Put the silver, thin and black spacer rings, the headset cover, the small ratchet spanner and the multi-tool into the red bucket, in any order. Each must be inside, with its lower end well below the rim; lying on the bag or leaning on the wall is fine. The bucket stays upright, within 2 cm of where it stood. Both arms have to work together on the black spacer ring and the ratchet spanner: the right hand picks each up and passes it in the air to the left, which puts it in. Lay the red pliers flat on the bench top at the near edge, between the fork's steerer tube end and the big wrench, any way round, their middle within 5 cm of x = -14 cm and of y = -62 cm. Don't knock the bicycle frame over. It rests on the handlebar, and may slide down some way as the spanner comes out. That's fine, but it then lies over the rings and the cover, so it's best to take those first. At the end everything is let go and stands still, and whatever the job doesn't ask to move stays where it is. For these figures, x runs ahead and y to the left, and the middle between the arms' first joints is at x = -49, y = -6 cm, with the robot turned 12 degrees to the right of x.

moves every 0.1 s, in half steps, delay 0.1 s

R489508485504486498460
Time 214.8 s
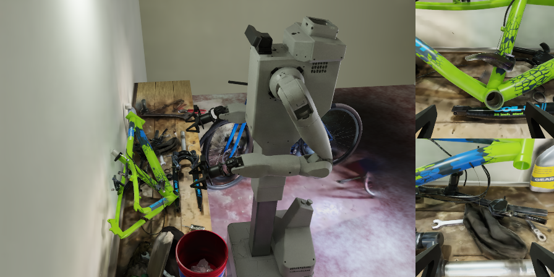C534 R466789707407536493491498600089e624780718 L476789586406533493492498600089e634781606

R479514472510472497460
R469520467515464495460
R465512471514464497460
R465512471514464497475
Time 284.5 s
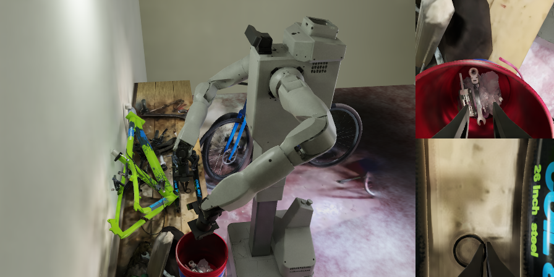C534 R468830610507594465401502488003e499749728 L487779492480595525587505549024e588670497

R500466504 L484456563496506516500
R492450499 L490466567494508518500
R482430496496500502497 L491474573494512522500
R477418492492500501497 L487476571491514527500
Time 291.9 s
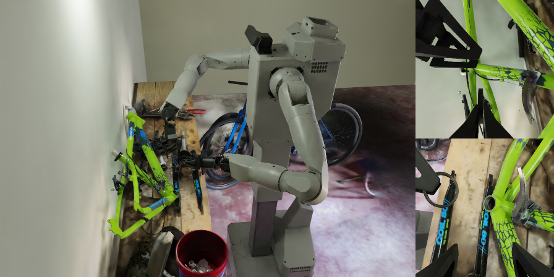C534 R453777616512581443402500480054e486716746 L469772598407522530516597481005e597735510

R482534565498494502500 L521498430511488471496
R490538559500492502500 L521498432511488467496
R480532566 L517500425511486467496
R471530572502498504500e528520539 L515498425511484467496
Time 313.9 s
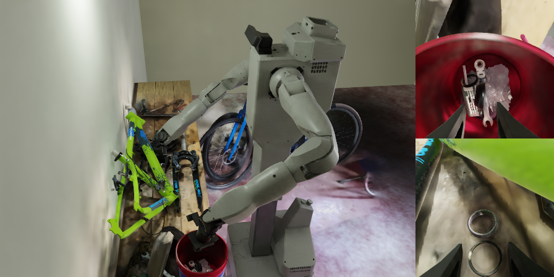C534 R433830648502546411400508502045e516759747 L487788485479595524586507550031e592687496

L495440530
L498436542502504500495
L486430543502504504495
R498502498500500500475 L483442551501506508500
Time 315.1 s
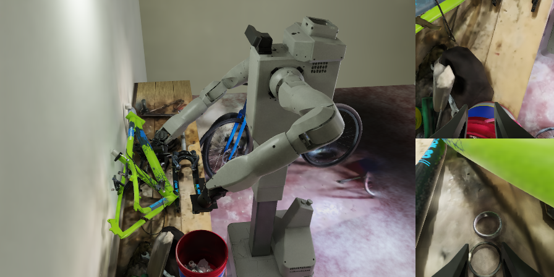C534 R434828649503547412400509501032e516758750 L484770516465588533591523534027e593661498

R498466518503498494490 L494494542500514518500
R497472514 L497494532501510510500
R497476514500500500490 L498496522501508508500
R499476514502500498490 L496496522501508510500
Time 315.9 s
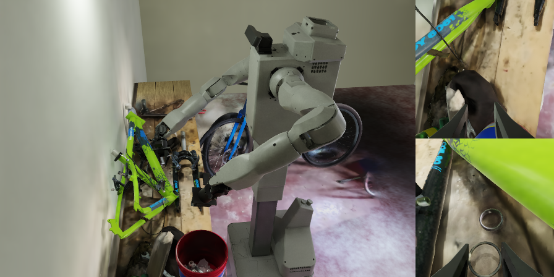C534 R435822653506550414401513500032e516754755 L483769525456581539590537523027e594661498

R499480512 L496498516499506506500
R497480512502500498490 L496498516501506506500
R495484510 L497498512502504504500
R495488506e504502502 L497498506
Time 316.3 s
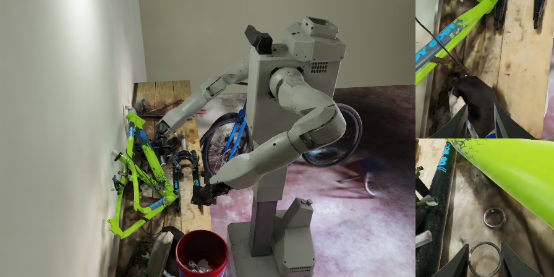C534 R435820655508551414401515500032e516753757 L482769528455580540589540519027e595661498

R496490504e504504500
R498494502
R504502502
R504502502
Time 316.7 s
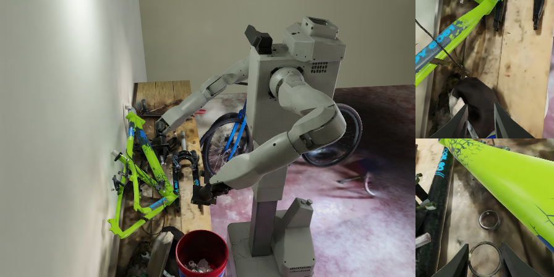C534 R434818655507550414401515501032e516753757 L482769528455580540589541519027e595662498

hold
hold
hold
R505474513500496498490 L497500530501508512500
R509448527503492494490 L493500558502518524500
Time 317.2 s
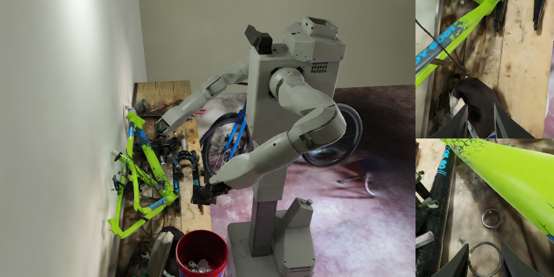C534 R435818655508551414401515500032e516753758 L482769529454579540589543518027e595662498

R503454528 L499502550502516516500
R494444522498496500490 L500504542503514512500
R507432507494490497490 L496502540500514516500
R518426502492486497490 L496500546502516518500
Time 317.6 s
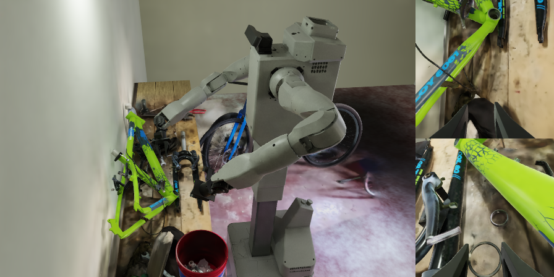C534 R437809659514551415402518494032e516750762 L481769538449572546584554509027e595665498

R517432486490486499490 L498504562504520520500
R523442472488486499490 L495506570504522526500
R533450453486486497490 L493506576503524528500
R536452443486486497490e498514478 L497506578504524526500
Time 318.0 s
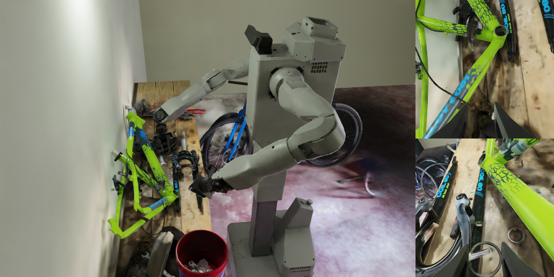C534 R442798656524546415403519483032e515747764 L479769549444563554574568498027e595672497

R538456437486484499490e497520472 L495504576504524526500
R540460436486486499490 L493504576504524526500
R542470438488486497490 L491504575504524526500
R542472440486486497490 L493504578506524527500
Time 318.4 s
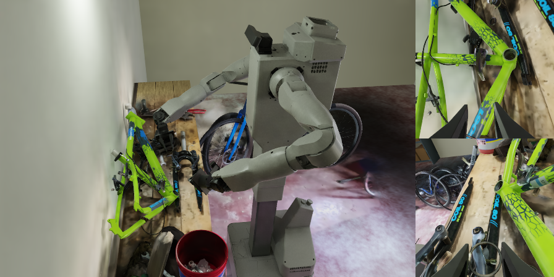C534 R449789645533538413406518472032e514750760 L478770564444552564558580486027e595684496

R540468438486486497490 L495506578506522525500
R540462436484486496490 L491504575506520525500
R540462436484486496490 L489502575504520524500
R538462435486488497490 L489502575504520522500
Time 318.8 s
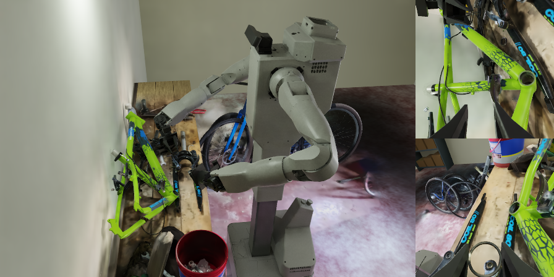C534 R457784635542530414409517462032e513752754 L477771579447541574540589480027e594700497

R538464437486488497490 L489502573504516520500
R538462437484488496490e498522456 L487502571504512516500
R522474458490492499490e501518468 L492500545503508508500
R524480462490492499490 L494500542501506506500
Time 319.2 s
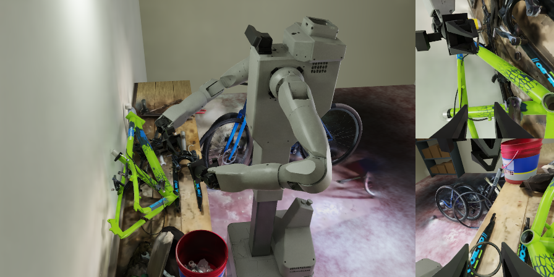C534 R464778623549522416413515453032e511755748 L475771593450532581525594478027e593715501

R523480466492492499490 L496504538499504506500
R522480464492494499490 L494504542
R515484473494496499490 L497504530
R507490487 L498502524500502502500
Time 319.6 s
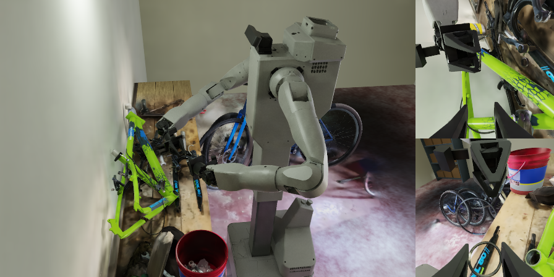C534 R468775618553519417415513449032e511757743 L474771599451530582522595478027e591722503

R500496496 L496502520
L496502520e499528512
L498504520e501528512
L500504518502502500500
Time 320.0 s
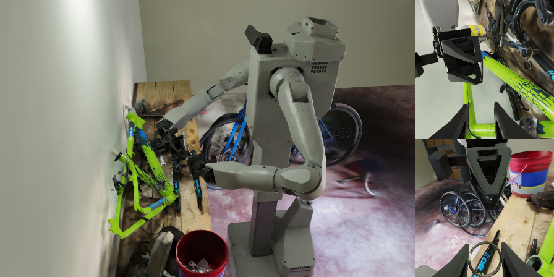C534 R468774616553518417415513448032e511757742 L473771603451529582520595478027e590726505

L502510516
L501508514
L501506514
L499504508
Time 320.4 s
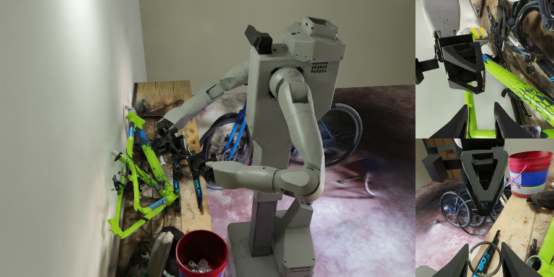C534 R468774616553518417415513448032e511757742 L473772606452529583520596478027e590730507

hold
hold
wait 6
L493506513
L486510525
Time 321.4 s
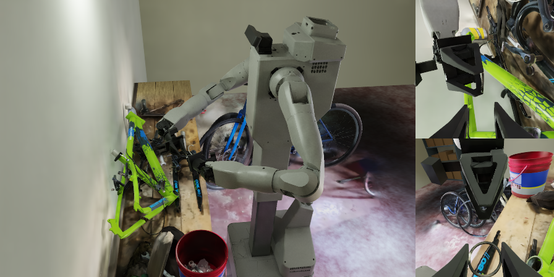C534 R468774616553518417415513448032e511757742 L473772607452529583520595478027e590732508

L480510536
L478510536
L479512534
L479510534
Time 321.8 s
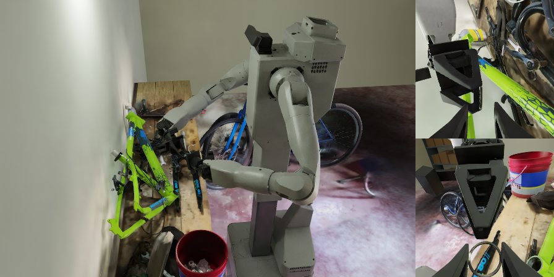C534 R468774616553518417415513448032e511757742 L470775614453530583520595478027e587738511

L486506521500500502474
L493500509500500502474
L498498500500500502487
L498498496
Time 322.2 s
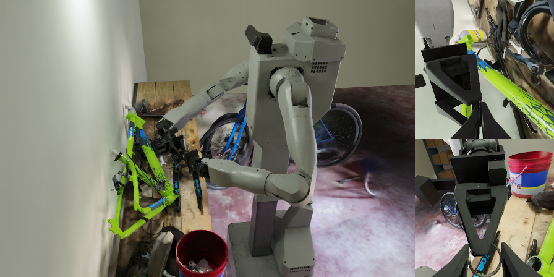C534 R468774616553518417415513448032e511757742 L469776618453529583519595477003e585743515

L498498496
L498498496
R498500502500500500514
R500500502500500500514
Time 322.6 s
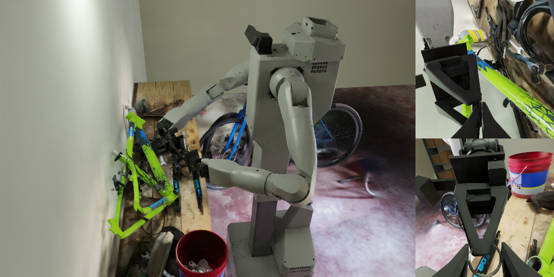C534 R468774616553518417415513448033e511757742 L469776618453529583519595477003e585743514

R490506517500500500512 L510494481
R481512532 L519486466
R469522551504502502500 L522488442499494492498
R462530561505506507500 L521494432496490482498
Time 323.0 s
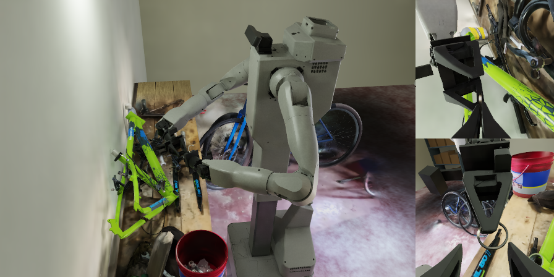C534 R467776619554517418416513447045e511757743 L469774613451529582519596478002e587738511

R458530564507508511500 L517498427494488477498
R460530562507508511500 L515498427494488479498
R462532563507506511500 L515496427494484475498
R462532563507506511500 L519498427493482471498
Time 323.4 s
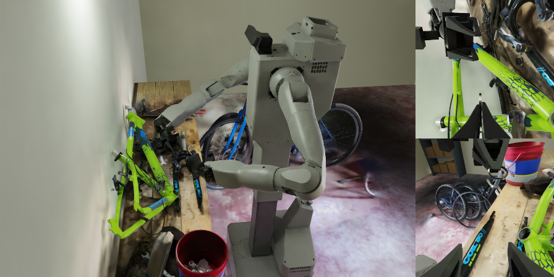C534 R460781630550522416413510451045e512755749 L472772599449538577535591479002e591724504

R462534563509506513500 L519496427491482469498
R462532561509506513500e510498519 L517494429491480469498
R460532561507506511500e510500517 L515494431491480467498
R462534557505508511500 L516496433491480467498
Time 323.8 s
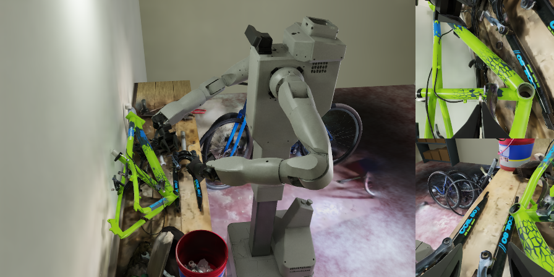C534 R453786642544529415411504455045e513753754 L474771585448552568557580481002e593707499

R470548557509508511500 L514496433493480467498
R468546559509508511500 L514494435493480469498
R465546555509510511500 L512492435491480469498
R463550553509512513500 L512492435491480467498
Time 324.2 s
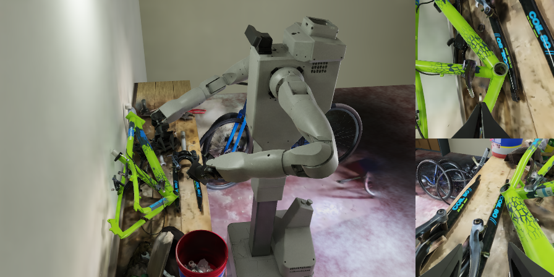C534 R446793652538536415409499459045e515753757 L477771572453567558576564488002e593693497

R466556543507514513500 L508488436493478469498
R469564535507514511500 L506490434493478469498
R476572516505516509500 L510492435493478469498
R480572500505518509500 L508490436493478469498e496468500
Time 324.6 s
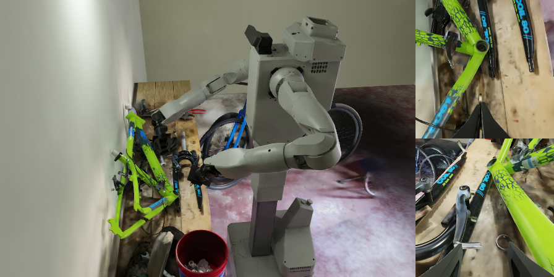C534 R439803659526542413405493468045e516753758 L480770560462579548590544498002e594685496

R490570477502518504500 L508492436493480469498
R496568461500516502500e520540462 L512498435493480467498
R497562451498514498500e515542451 L520508436493478465498
R499558448496514496500 L514500441495478467498
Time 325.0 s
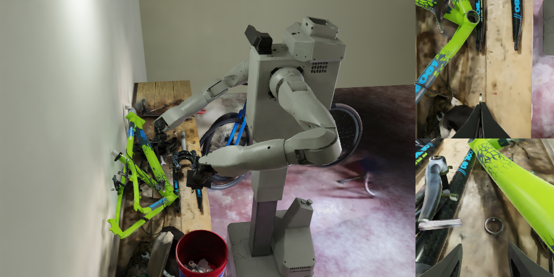C534 R435815656513543411402490480045e519758754 L482768546475589538597523510002e593681496

R499550452497514494500 L510496439497478470498
R494540455497512494500 L510500437497478470498
R499526472498506496500 L514504435497478470498
R499510486 L512504437497480472498
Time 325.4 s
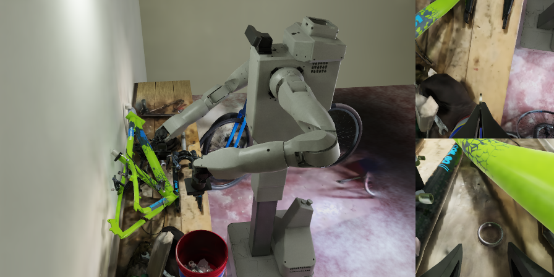C534 R435824648508541409401493488045e520763746 L484766533490594531597502525002e592684496

L514506433496484476498
L510506435498486482498
L512508435499490486498
L510506433499492490498
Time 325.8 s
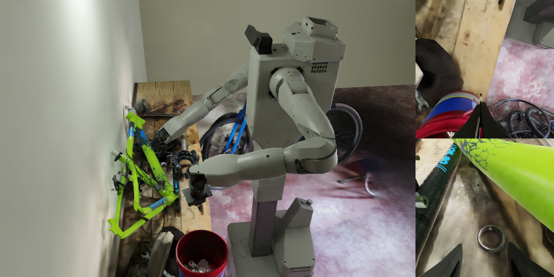C534 R435825646507540409401493489045e520764745 L487767519502596528593488536002e591690496

L510506433501496494498
L510508433
L512516433
L517522431
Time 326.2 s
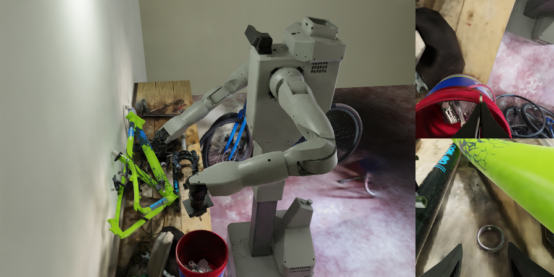C534 R435825647507541409401493489045e520764745 L488768505504596527591486538002e591691496

L516534437
L515542443
L512556455
L514564463
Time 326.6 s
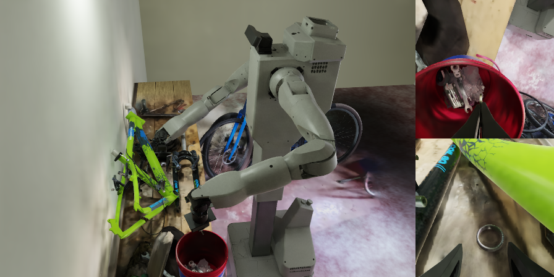C534 R435825647507541409401493489045e520764745 L490773492504596527591486539002e591694497

L513570471
L510570477
L504570482
L504570484
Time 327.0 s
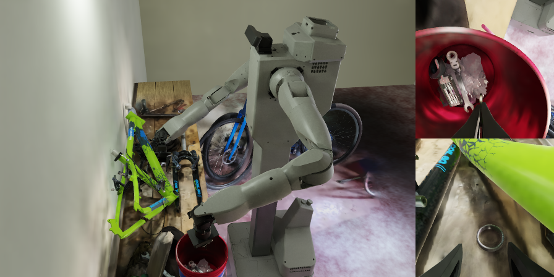C534 R435825647507541409401493489045e520764745 L493786485505596527591485539002e591704498

L503574488
L503570490
L500546496
L498536500
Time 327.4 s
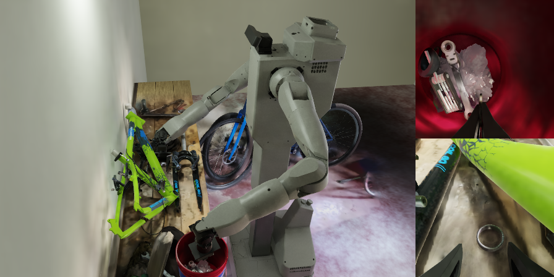C534 R435825647507541409401493489045e520764745 L494799481505596527591484539002e589715501

L498534496
L497532494
L500530502
L500526504
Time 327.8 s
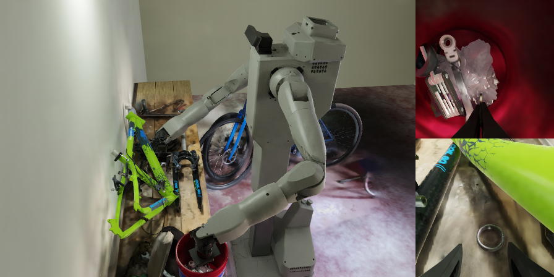C534 R435825647507541409401493489045e520764745 L494804479505596527591484539002e588719502

L498520502
L496518500
L498518502
L498518502
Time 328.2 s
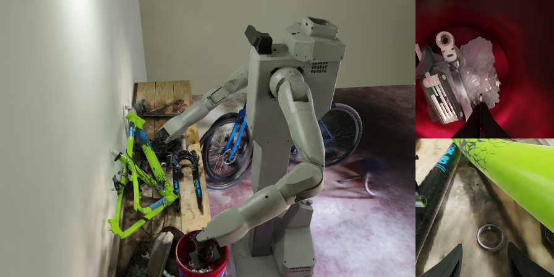C534 R435825647507541409401493489045e520764745 L495808479505596528591484539002e587722503

L500520504
L498514504
L498508504
L498504504
